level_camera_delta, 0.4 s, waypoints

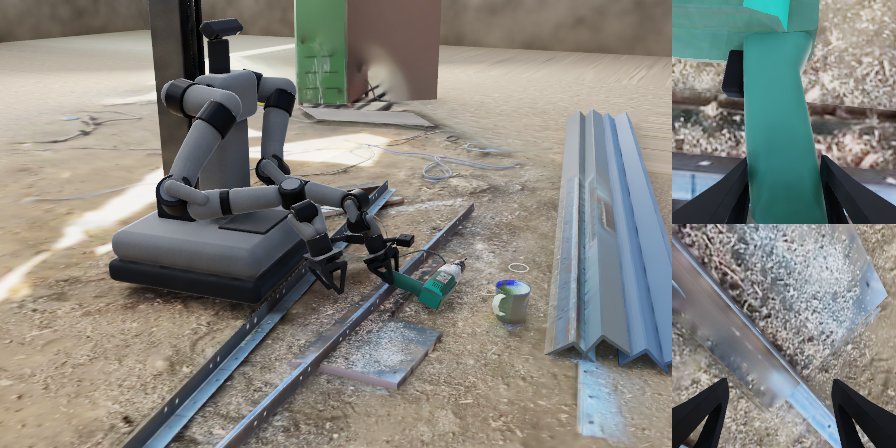R -4 703 1484, 32 94 -12, 38 -25 -89, 66. L 159 800 1750, 45 88 -15, -40 5 -91, 42. Camera 877, 0 34 94, 100 0 0

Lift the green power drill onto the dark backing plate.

R500500500500500500502 L476506478496502502458
